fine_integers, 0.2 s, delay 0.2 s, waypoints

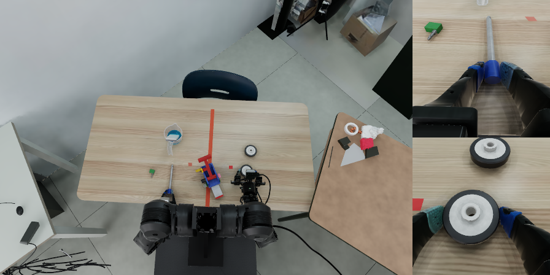R 263 -196 16, 87 -1 -50, -2 -100 -1, 63. L 152 191 16, 96 -4 -29, -4 -100 0, 17. Camera -41 -6 1324, 35 1 -94, 2 -100 -1
26285,-19578,1584,-27177,397,-15743,6334,15200,19061,1631,24990,-518,18613,1730

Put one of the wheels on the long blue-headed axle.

26284,-19558,1584,-27253,349,-15788,2246,15208,19053,1633,24929,-518,18717,0
